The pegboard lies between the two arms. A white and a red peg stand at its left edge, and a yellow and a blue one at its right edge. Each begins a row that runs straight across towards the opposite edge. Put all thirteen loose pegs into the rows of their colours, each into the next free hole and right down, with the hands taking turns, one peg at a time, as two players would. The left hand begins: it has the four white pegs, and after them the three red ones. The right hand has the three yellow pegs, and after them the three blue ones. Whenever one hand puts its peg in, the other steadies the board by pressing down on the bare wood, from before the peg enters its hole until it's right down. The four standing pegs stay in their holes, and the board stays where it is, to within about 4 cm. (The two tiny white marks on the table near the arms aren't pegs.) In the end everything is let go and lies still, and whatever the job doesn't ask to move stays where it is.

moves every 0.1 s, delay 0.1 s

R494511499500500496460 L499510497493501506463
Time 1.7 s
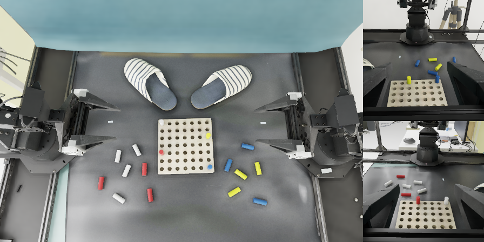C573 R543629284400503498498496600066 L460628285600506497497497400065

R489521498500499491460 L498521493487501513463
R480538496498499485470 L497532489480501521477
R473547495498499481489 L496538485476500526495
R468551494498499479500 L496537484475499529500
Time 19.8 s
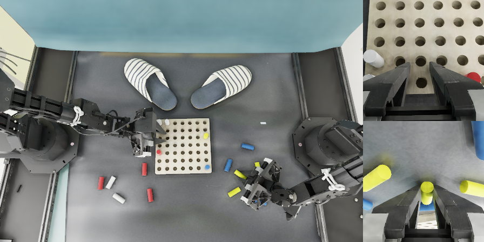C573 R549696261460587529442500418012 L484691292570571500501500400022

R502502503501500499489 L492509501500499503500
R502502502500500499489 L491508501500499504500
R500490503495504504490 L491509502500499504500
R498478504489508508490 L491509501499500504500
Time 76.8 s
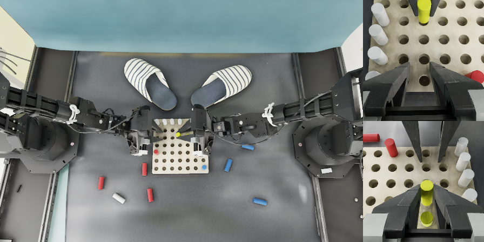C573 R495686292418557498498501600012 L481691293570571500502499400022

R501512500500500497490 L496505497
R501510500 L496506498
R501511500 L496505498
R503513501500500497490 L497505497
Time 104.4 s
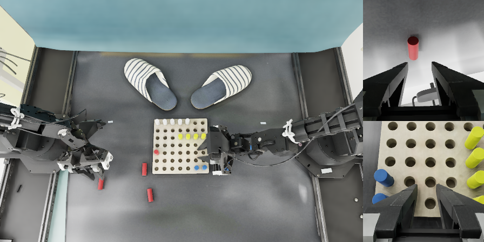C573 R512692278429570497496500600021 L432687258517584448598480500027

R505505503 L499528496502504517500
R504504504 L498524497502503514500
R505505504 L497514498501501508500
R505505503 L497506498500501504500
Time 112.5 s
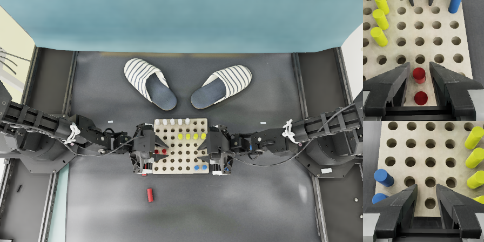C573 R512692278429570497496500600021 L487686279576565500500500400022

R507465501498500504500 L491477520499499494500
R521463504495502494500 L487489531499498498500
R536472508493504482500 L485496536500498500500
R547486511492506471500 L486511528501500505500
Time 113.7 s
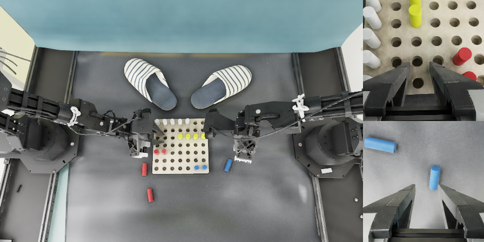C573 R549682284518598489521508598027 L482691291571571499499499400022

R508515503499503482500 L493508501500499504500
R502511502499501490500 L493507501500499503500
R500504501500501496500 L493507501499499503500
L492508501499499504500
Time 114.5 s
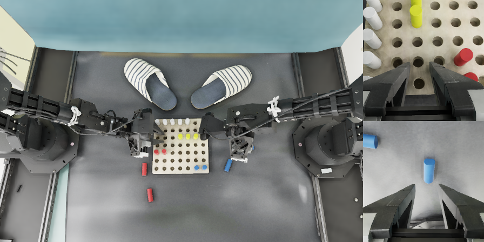C573 R553687285537592487524504597027 L482691291570571499499500400022

L492508500499499504500
L493507501499498503500
R500511501499500496500 L493507501499498503500
R500524503499500491500 L493507500499499503500
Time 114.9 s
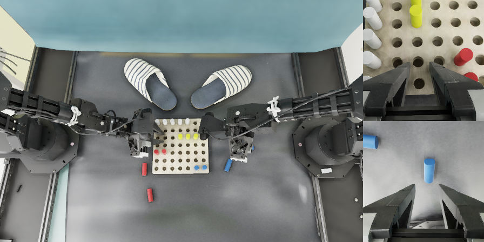C573 R552687285538592487524503597027 L482691291570571499499500400022

R501528502499499490500 L492508500499499504500
R501524501499499491500 L493507500499499503500
R501514500499499495500 L493507500499498503500
R501506500 L493507501499498503500
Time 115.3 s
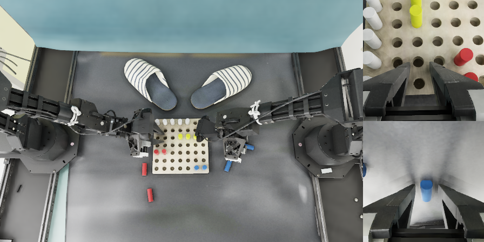C573 R553696286548587486525501597027 L482691291570571499499500400022

L492508500499499504500
L493508500499499503500
L493507500499499503500
L493507500500499503500
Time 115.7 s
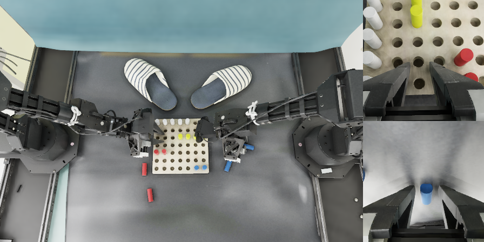C573 R553696286549586486525501597027 L482691291570571499499500400022

R501501500500500500473 L493507500500499503500
R501500500500500500473 L493507500499499503500
R501500499500500500486 L493507500499499503500
R501501498500499500489 L493507500499499503500
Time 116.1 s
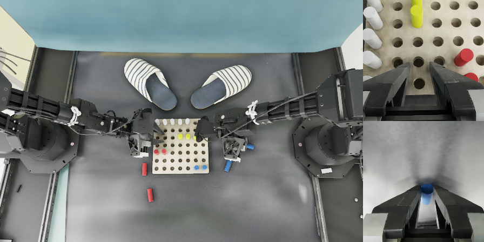C573 R553696286549586486525501597012 L482691291570571500500500400022

R501501498500499500489 L494506500
R500500498500499500489 L493507500499499503500
R500486499500500505490 L493507500499499503500
R499471499501500511490 L493507500499499503500
R491458496499500524490 L493507500499499503500
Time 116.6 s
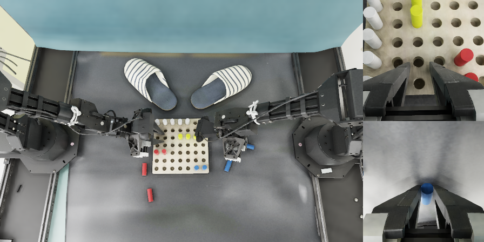C573 R552695286546588486525502597012 L482691291570571499499500400022

R483453493498499534490 L493507500499499503500
R475456491497499539490 L493507500500499503500
R471460490497499541490 L493507500500499503500
R467466489497499542490 L493507500499499503500
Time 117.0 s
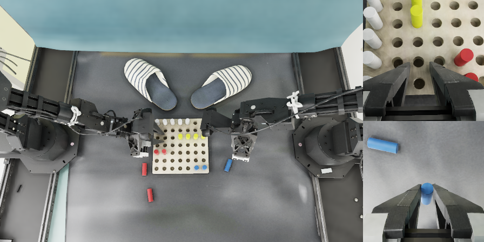C573 R544679283504599483519516597012 L482691291570571500500500400022

R462469488497498542490 L494506500499499503500
R454479484499498541490 L493507500499499503500
R448489481501498540490 L493507500499499503500
R444493478505498538490 L493507500499499503500
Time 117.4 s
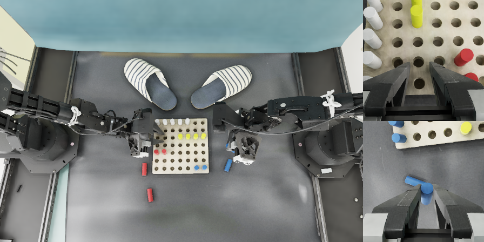C573 R531672279462590481507524597012 L482691291570571499499500400022

R443495479508499536490 L493507500499499503500
R444498479512501532490 L494506500500499503500
R444498481514504530490 L494506500500499503500
R459513484513503518490 L493506500499499503500
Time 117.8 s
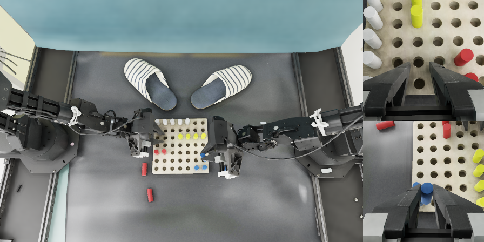C573 R512671272427568489497513599012 L482691291570571500500500400022

R471525489510504508490 L493507500499499503500
R483527494505503500490 L494507500499499503500
R490523494503500498490 L493507500499499503500
R494512495 L493507500500499503500
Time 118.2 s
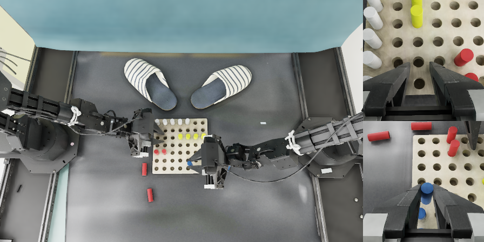C573 R504681268422563498498501600012 L482691291570571500500500400022

R495502496 L493507500500499503500
R495495497 L493507500499499503500
R495494498 L493507500499500503500
R495495498 L494506500
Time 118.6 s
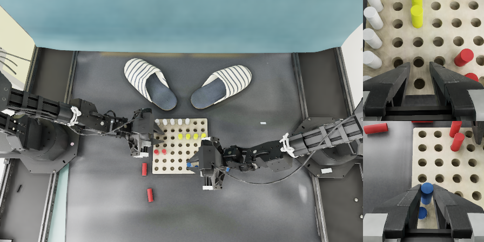C573 R503684267423564498498500600012 L482691291570571500500500400022

R496495498 L493506500500499503500
R497496499 L493507500499499503500
R498497499 L493506500499499503500
R498497499 L493507501499499503500
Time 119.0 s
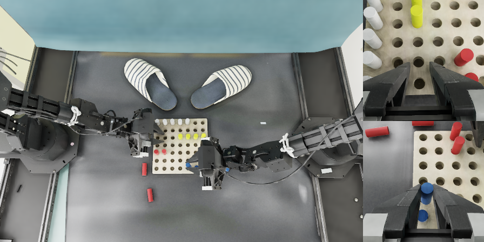C573 R502683267423563498498500600012 L482691291570571499499500400022

R499498499 L493507500500499503500
L493507500499499503500
L493507500499499503500
L493507500500499503500
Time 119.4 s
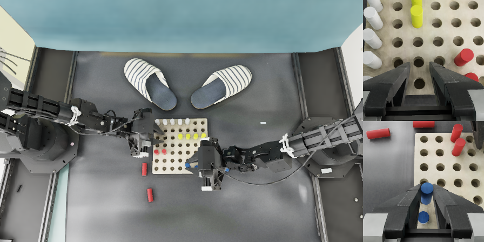C573 R502683267422563498498500600012 L482691291570571499499500400022

L493507500500499503500
L493507500499499503500
L493507500499499503500
L493507500499499503500
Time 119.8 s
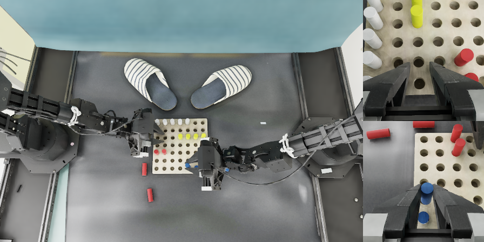C573 R502682267422563498498500600012 L482691291570571500499500400022

R500502499 L493507500499499503500
R500504496500500499490 L493507500499499503500
R500505497 L493507500499499503500
R501508498 L493507499499499503500
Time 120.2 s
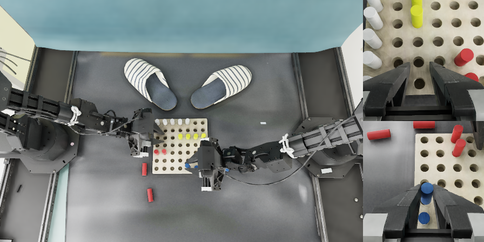C573 R502683266422563498498501600012 L482691291570571499499500400022

R500508499501499498490 L493507500499499503500
R500508500 L493507500500499503500
R500508500 L493507500499499503500
R500509500500500498490 L493507500499499503500
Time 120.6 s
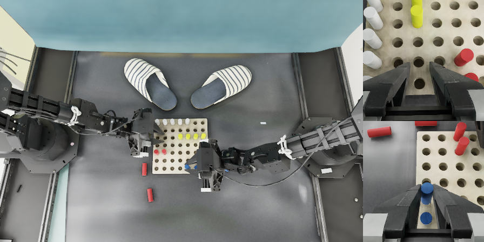C573 R502684266423564498497500600012 L482691291570571499500500400022

R501509501 L493507500499499503500
R501509501500501498490 L493507500500499503500
R501510501501500497490 L493507500500499503500
R501510501 L493507500499499503500
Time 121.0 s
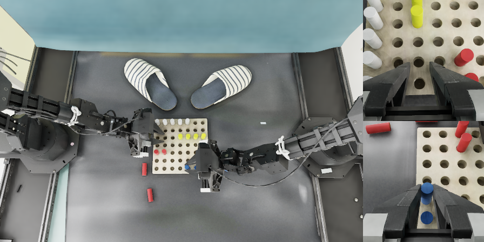C573 R502686266424565498497500600012 L482691291570571500500500400022

R503511500 L493507500499499503500
R503510500501500497490 L493507500499499503500
R503509500 L493507500499499503500
R503509500 L493507500499499503500
